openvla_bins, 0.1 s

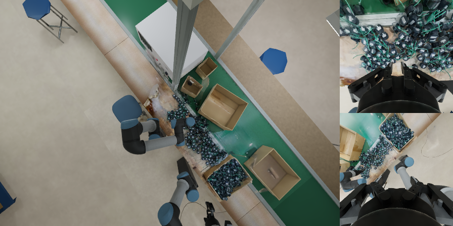R 217 582 800, 0 6 100, -11 99 -6, 85. L 144 104 1372, -8 12 99, 57 82 -5, 26. Camera 1510, 0 -5 -100

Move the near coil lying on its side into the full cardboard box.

128 128 128 128 128 128 255 107 128 138 128 126 116 78
